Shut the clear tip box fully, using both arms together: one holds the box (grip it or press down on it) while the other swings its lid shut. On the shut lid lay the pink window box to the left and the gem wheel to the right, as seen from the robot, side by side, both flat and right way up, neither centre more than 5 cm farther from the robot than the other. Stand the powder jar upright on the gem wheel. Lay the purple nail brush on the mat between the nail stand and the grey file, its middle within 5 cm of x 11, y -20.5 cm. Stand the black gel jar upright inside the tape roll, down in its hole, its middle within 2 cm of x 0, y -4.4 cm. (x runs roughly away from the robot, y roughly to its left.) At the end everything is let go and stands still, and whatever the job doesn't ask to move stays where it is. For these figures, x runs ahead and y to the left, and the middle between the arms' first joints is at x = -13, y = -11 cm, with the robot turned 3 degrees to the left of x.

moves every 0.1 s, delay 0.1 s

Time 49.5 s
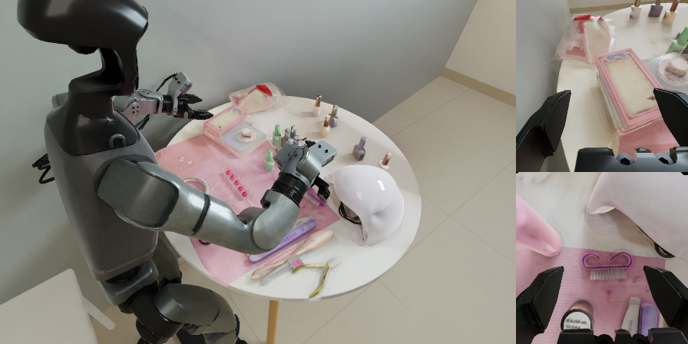C548 R535646370540586532562501421079e502608318 L463636439579542544549499413081e399626385

R502500498
hold
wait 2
R504507501500498500500
R506513503
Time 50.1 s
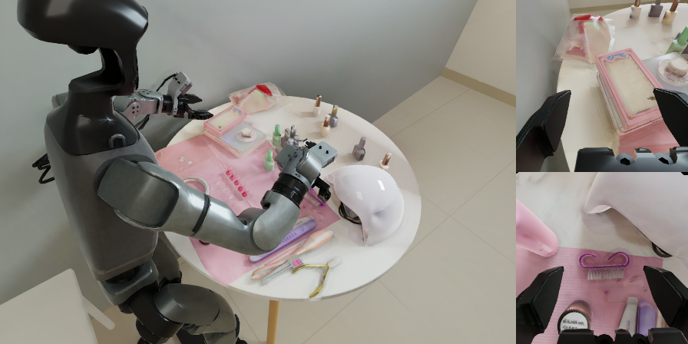C548 R536647370541585532561500421079e502608318 L463636439579542544549499413081e399626385

R507516503499497500500
R506512504
R504509504
R504507502
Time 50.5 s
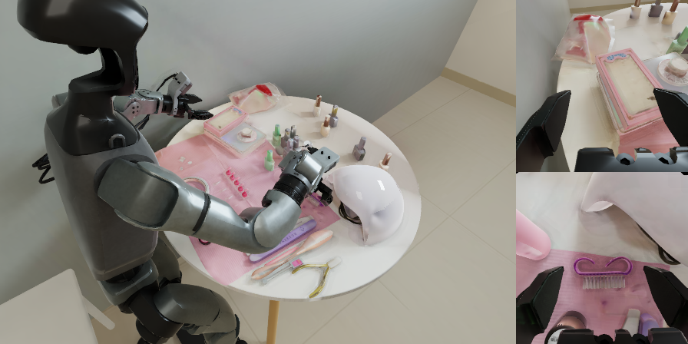C548 R538652370540586532563500423079e503608318 L463636439579542544549499413081e399626385

R502506502
R500506503
R499507503
R499508502
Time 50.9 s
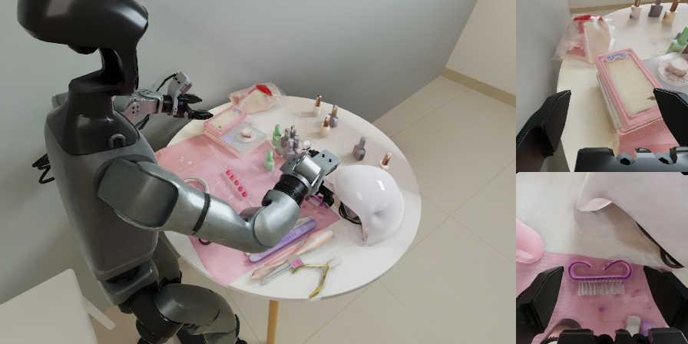C548 R539654370541586532563499423079e502608318 L463636439579542544549499413081e399626385

R499507501
R499504501
R499502501
R498502501
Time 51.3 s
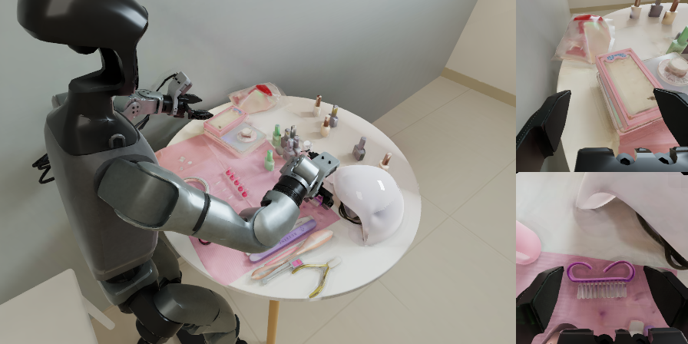C548 R539655370541585532563499423079e502608319 L463636439579542544549499413081e399626385

R498501501
R498501501
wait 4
R500500500500499500494
R500500500500499500494
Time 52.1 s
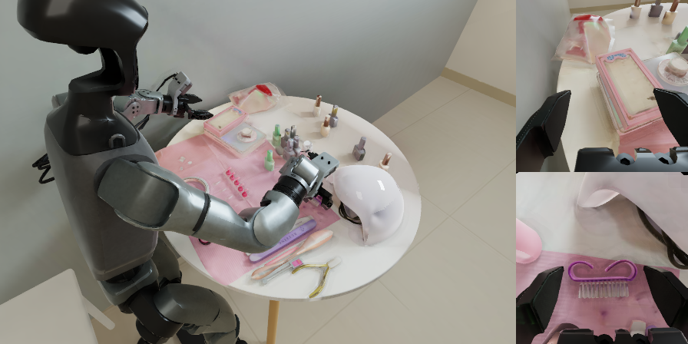C548 R538656370540586533564499423077e502608319 L463636439579542544549499413081e399626385

R500500500500499500488
R501499499500500500488
R501499499500500500488
R501499500500500500488
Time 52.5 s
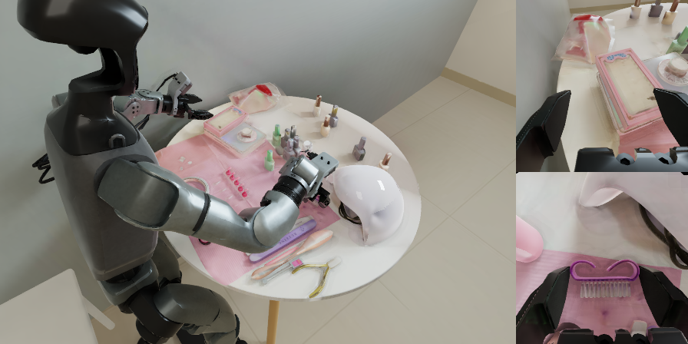C548 R538656371540586533564500423065e502608319 L463636439579542544549499413081e399626385

R501500500500500500494
R501499500500500500494
R501489500500500500494
R501479500500500500504
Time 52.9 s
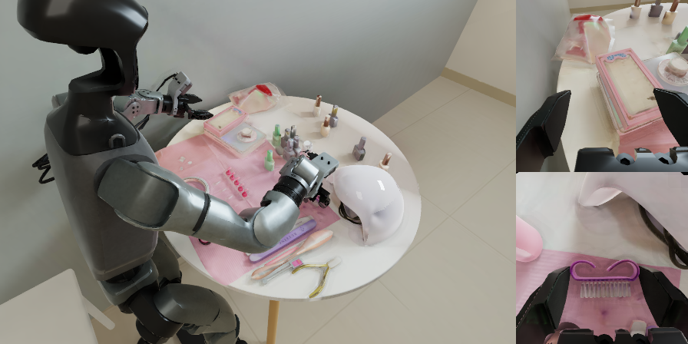C548 R538656370540586533564499423064e502608319 L463636439579542544549499413081e399626385

R496471501
R492469502502498501500
R478477497502495501500
R467485493502492501500
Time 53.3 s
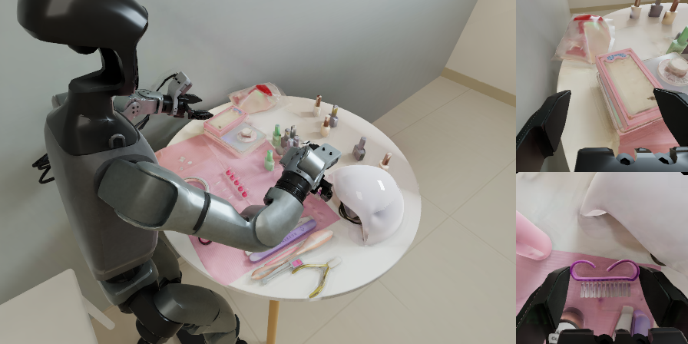C548 R537647369540586532565498424064e503607317 L463636439579542544549499413081e399626385

R461490492502490501500
R461493493502489501500
R460496492502489501500
R461499491502490501500
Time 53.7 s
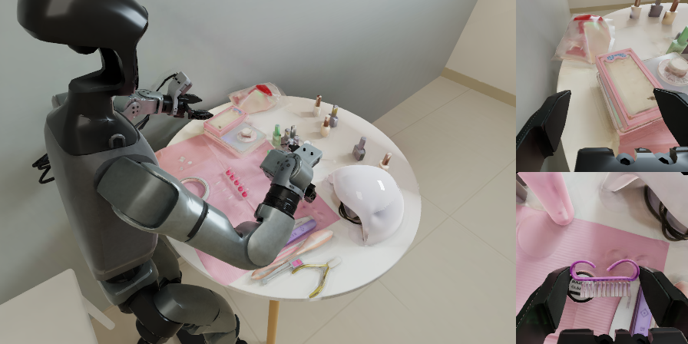C548 R525645365536586536572499431064e500611311 L463636439579542544549499413081e399626385

R460502491502490501500
R462506491501490501500e490504478
R465507492501491501500e492502479
R473506495501493501500
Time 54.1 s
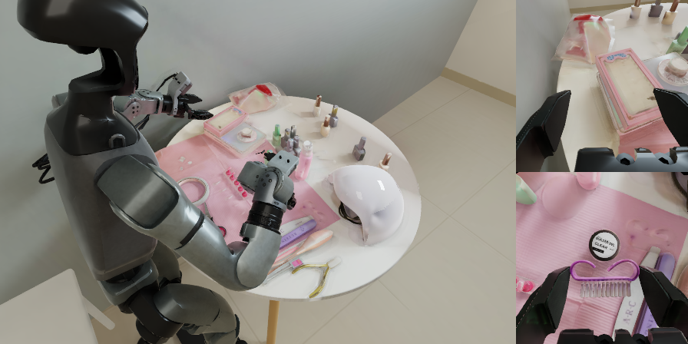C548 R513646361533586540579498439064e496615305 L463636439579542544549499413081e399626385

R478510498502495502500
R486513497501496501500
R488514497
R491511497500498500500
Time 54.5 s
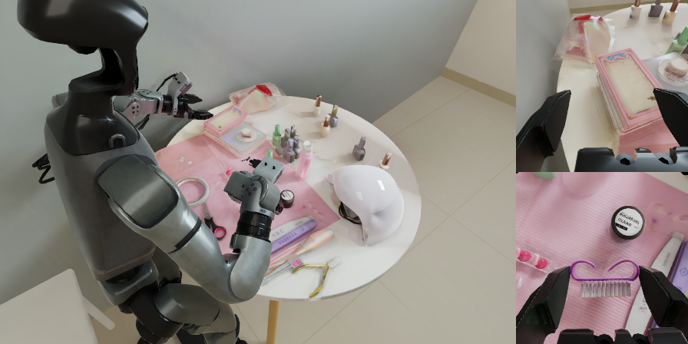C548 R507649360529585544583500444064e493616301 L463636439579542544549499413081e399626385

R491510497500498501500
R492509497
R493507499
R494507499
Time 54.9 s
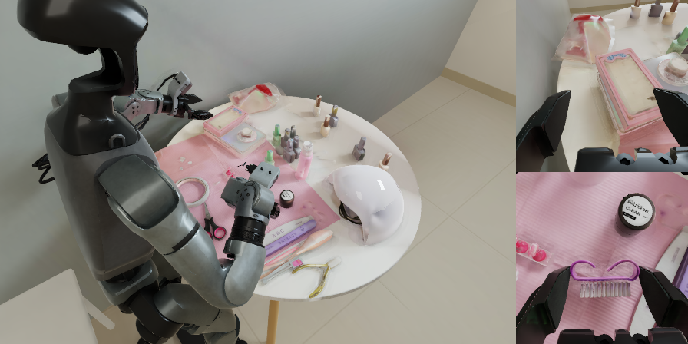C548 R505652359529585544584499446064e491617299 L463636439579542544549499413081e399626385

R495509499e499500497
R495510499e499500497
R496509499
R496507499
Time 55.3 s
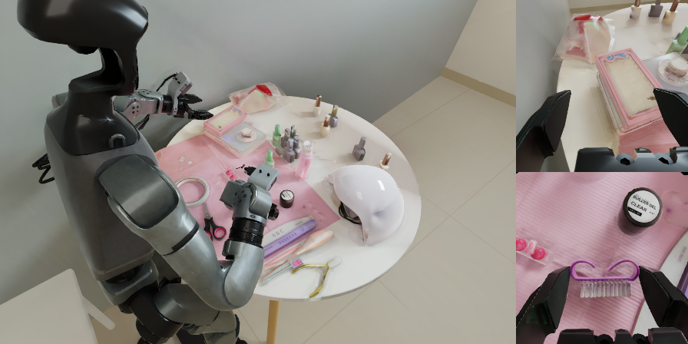C548 R504654359529585545585499447064e491617299 L463636439579542544549499413081e399626385

R497505498
R497504498
R496503498
R497503498
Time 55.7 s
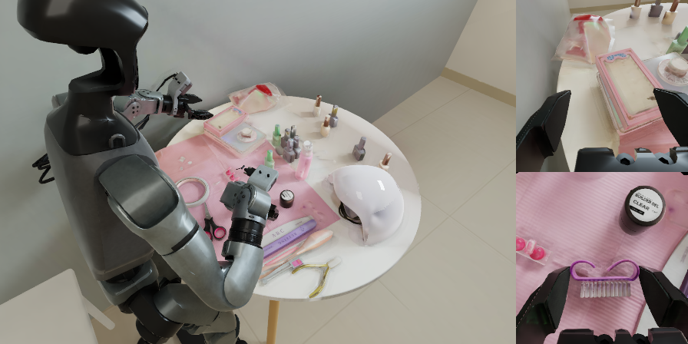C548 R504654359529585545585499447064e490617298 L463636439579542544549499413081e399626385

R496503498
R497503499
R498502500
hold
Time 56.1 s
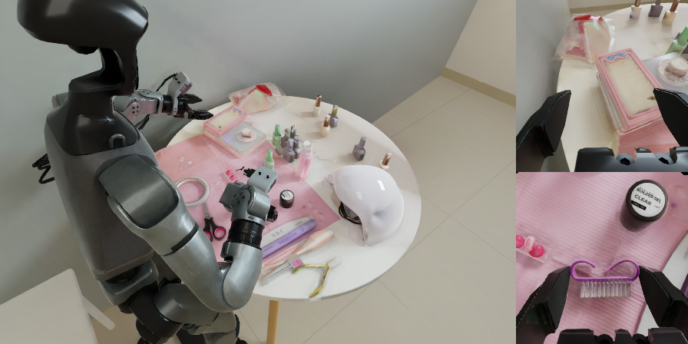C548 R504655359528585544584500446064e490617298 L463636439579542544549499413081e399626385

hold
hold
hold
R500500500500499500515
R500500500500499500515
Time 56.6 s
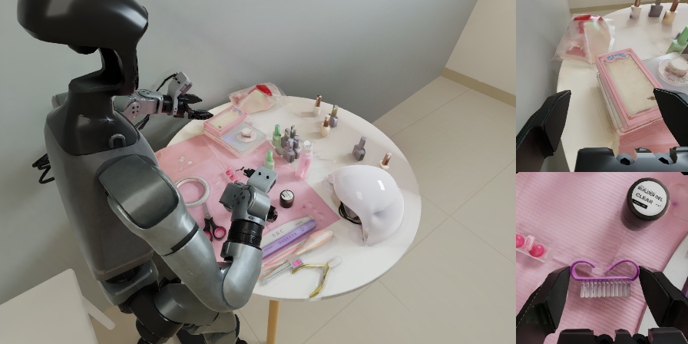C548 R504655359528585544584500446066e490617298 L463636439579542544549499413081e399626385

R500500500499499499510
hold
hold
hold
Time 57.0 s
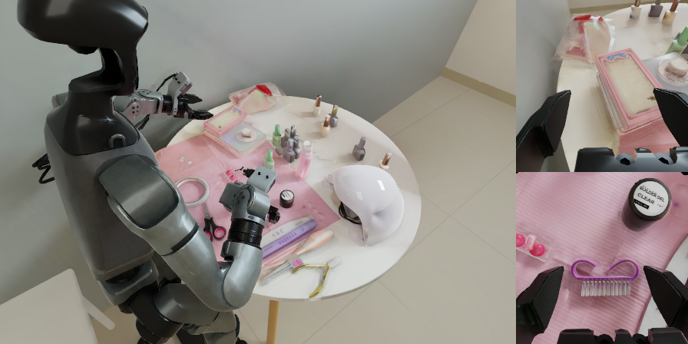C548 R503655359528585544585500447078e490617299 L463636439579542544549499413081e399626385

hold
R500489500
R501478500
R506474503504492500500
R514476505506484500500
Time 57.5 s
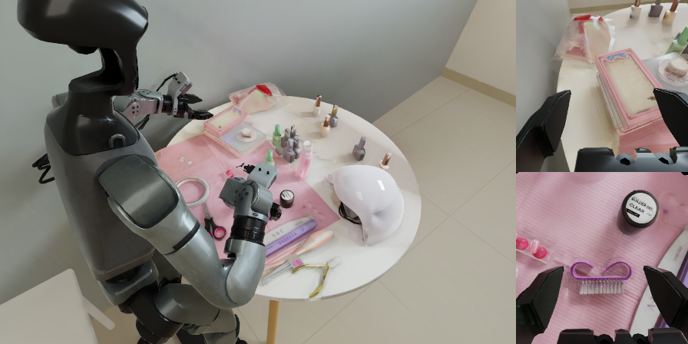C548 R505651359528585544585499448078e492616299 L463636439579542544549499413081e399626385

R520483505506481498500
R523488505505484497500e516475490
R522493503504488497500e513475489
R514495504504493498500
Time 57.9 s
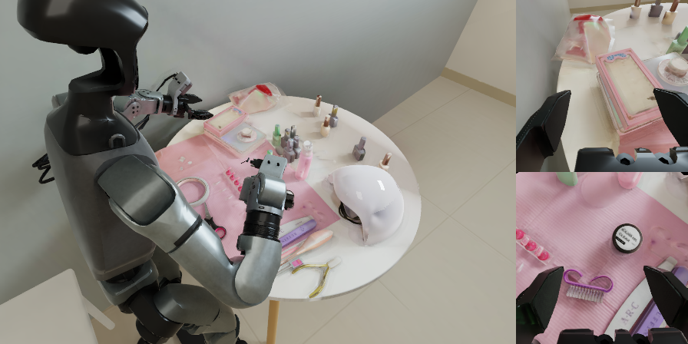C548 R510646360519582554594500467078e497609297 L463636439579542544549499413081e399626385

R510497506504494500500
R511496505504494499500
R514496503503495498500
R512496503503495498500
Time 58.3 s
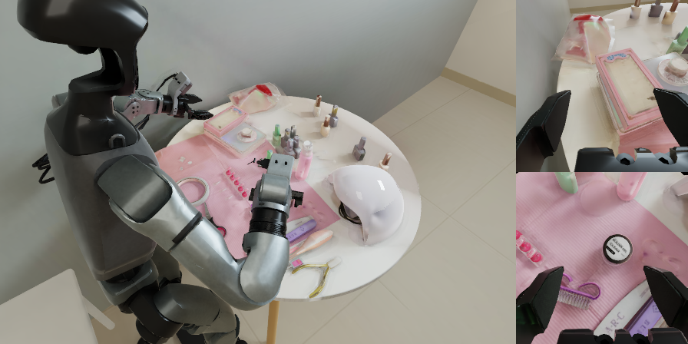C548 R513645361514580559597501476078e500604295 L463636439579542544549499413081e399626385

R511495503503496498500
R512495502502496498500
R512495503502496498500
R511496502502497498500
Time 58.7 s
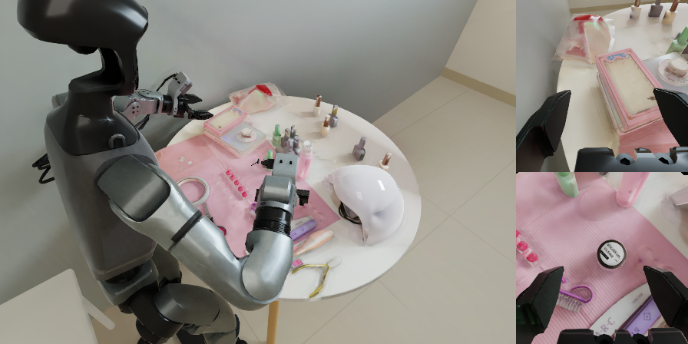C548 R516644362510578561598502482078e501602294 L463636439579542544549499413081e399626385

R508497501
R506497501
R505497501
R506497500
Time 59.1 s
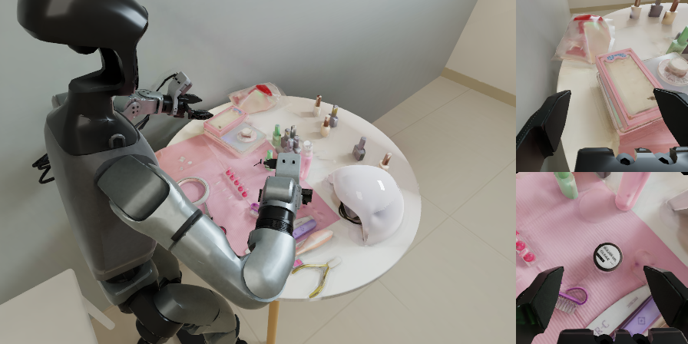C548 R517644362508578562599502485078e501601294 L463636439579542544549499413081e399626385

R505497500
R504497501
R503497501
R502498500
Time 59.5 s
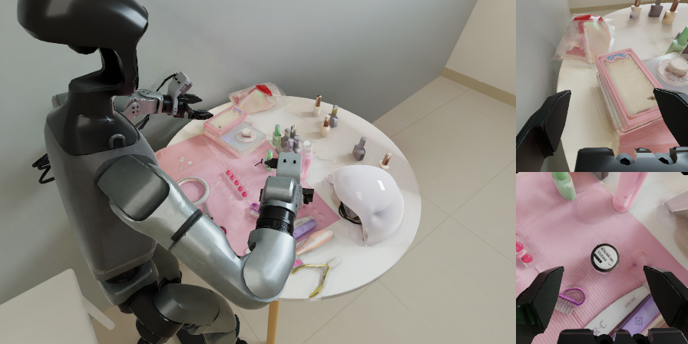C548 R518644363509577563599501484078e501601294 L463636439579542544549499413081e399626385

hold
hold
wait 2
R501507505500500500494
R501513508500500500494
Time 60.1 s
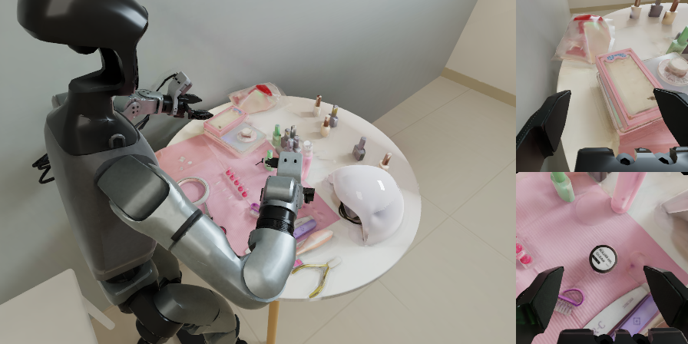C548 R518643363510577563599500484077e501601294 L463636439579542544549499413081e399626385

R502516510500500500488
R501511506500499500488
R500510505500499500488
R499510504500499500488
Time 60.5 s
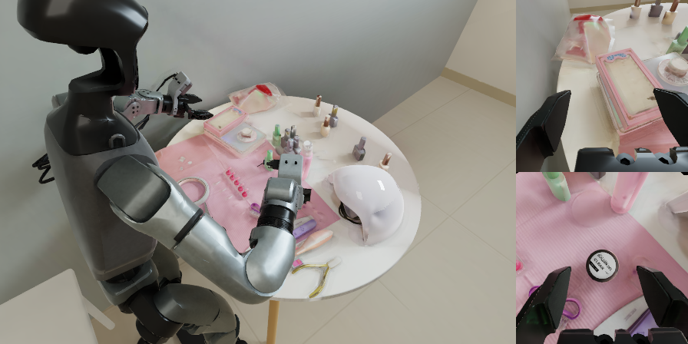C548 R519647365510577563599500484062e501603297 L463636439579542544549499413081e399626385

R499509505500500500492
R499506504
R499505504
R500506503
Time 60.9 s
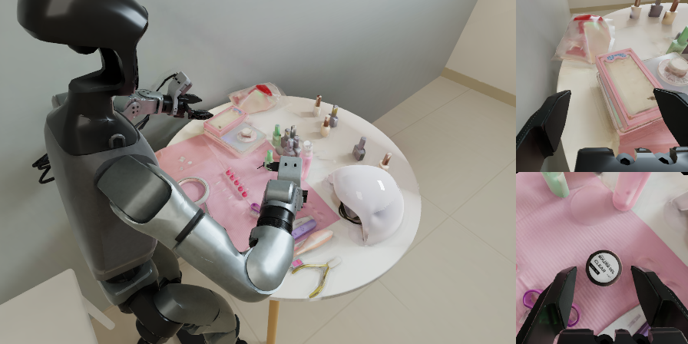C548 R519650366510578562599500484053e501604298 L463636439579542544549499413081e399626385

R499507504
R499507505
R498505504
R498503503
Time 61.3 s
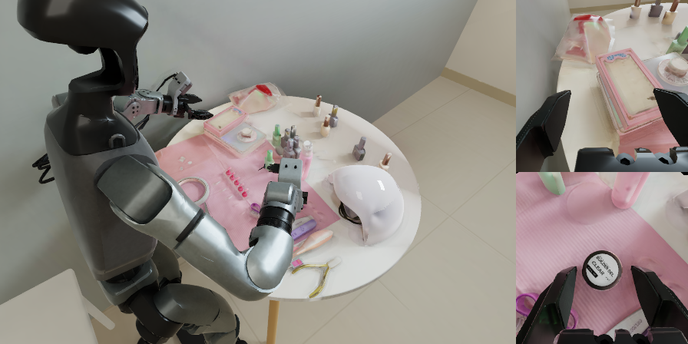C548 R520652367511578562599500483053e501605298 L463636439579542544549499413081e399626385

R498501502
R497501502
R497501502
R497500502
R498500502
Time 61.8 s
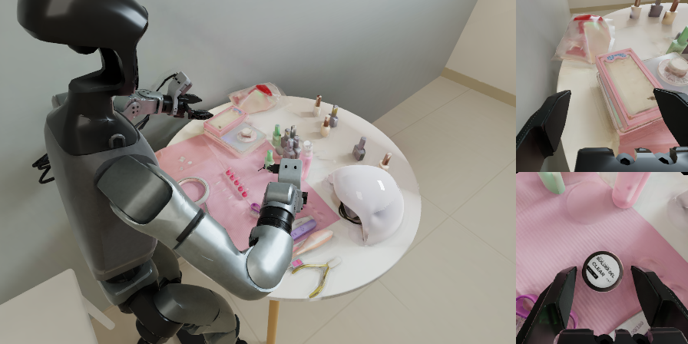C548 R519653367511577562599500483053e501606299 L463636439579542544549499413081e399626385

hold
hold
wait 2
R500500500500500500494
R500500500500500500494
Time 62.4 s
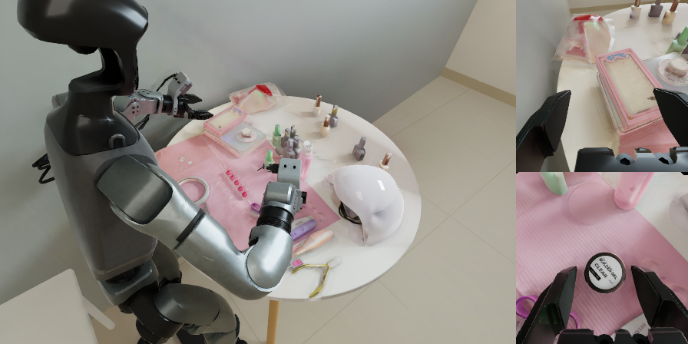C548 R519653367510577563599500484051e501606299 L463636439579542544549499413081e399626385

R500500500500500500488
R500500500500500500488
R500500500500500500488
R500500500500500500488
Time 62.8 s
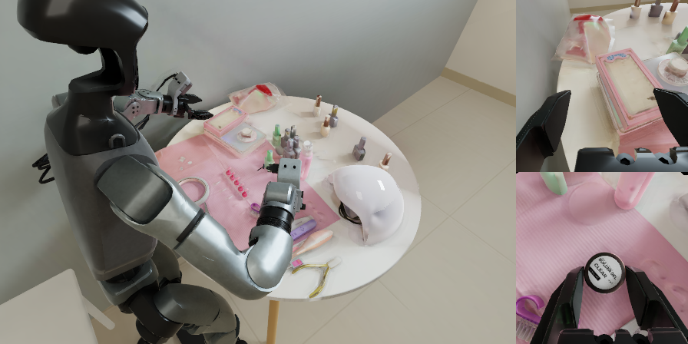C548 R519653367510577563599500484037e501606299 L463636439579542544549499413081e399626385

R500500500500500500490
R500500500500500500494
R500500500500500500494
R495489501500498500494
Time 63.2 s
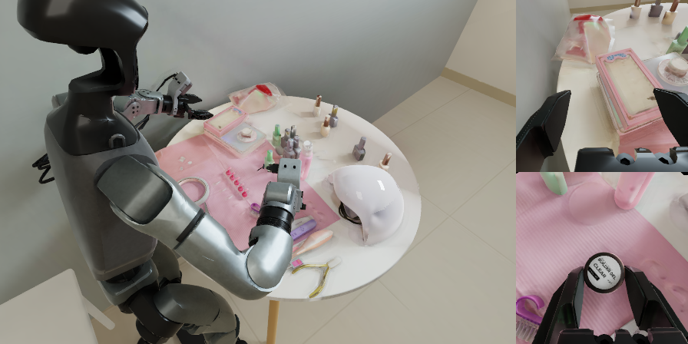C548 R519653367510577563599500484036e501605299 L463636439579542544549499413081e399626385

R490478501500496500504
R476476503500493501500
R465481503500491501500
R460485504500489501500
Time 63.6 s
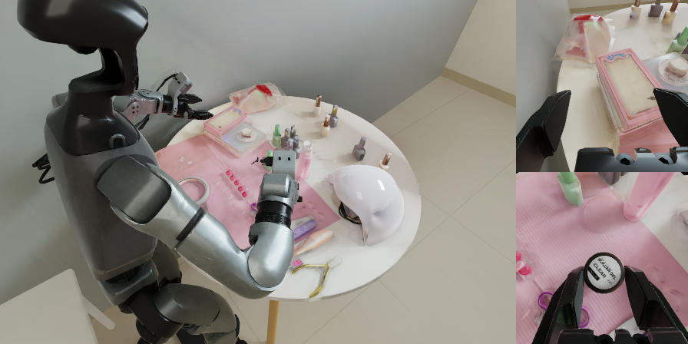C548 R514647368507577563599499490036e502604299 L463636439579542544549499413081e399626385

R459489504500489501500
R457494504499489502500
R457496504499489502500
R457498503499489501500
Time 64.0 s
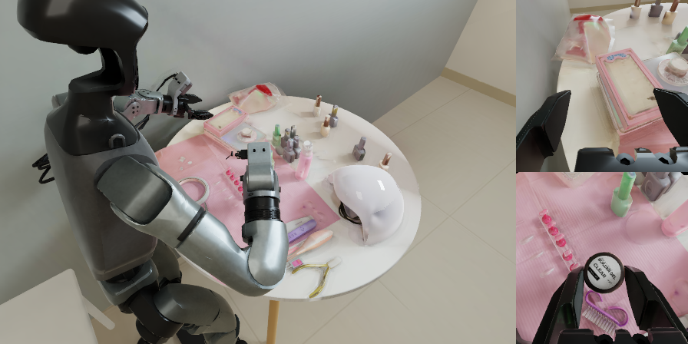C548 R500643371498577564600499503036e502605301 L463636439579542544549499413081e399626385

R456501502499488501500
R455502502499488501500
R456504502498488501500
R455506501497488501500e500504518
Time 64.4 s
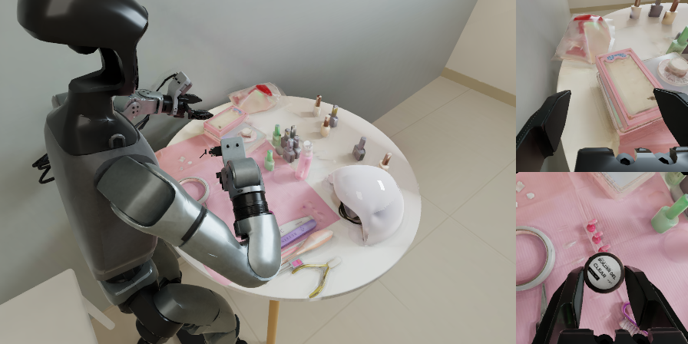C548 R486642373490576564599499517036e500609306 L463636439579542544549499413081e399626385

R457507500497488501500e502501518
R454510499497488502500
R454511500498488503500
R459511499498489502500
